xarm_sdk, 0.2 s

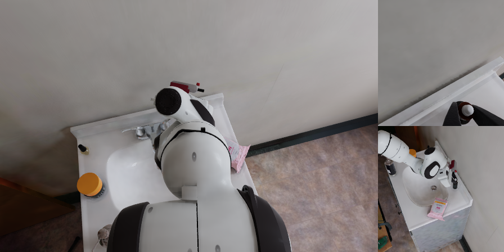R 656 -168 106, 43 -27 -86, -54 -84 -1, 21. Camera 179 -40 894, 45 -12 -89, -30 -95 -2
arm.set_servo_cartesian([655.8, -168.0, 106.2, -179.4, -30.3, -32.8])
arm.set_gripper_position(214)

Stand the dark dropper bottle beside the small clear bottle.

arm.set_servo_cartesian([653.3, -166.3, 158.0, -179.9, -29.6, -30.0])
arm.set_gripper_position(0)
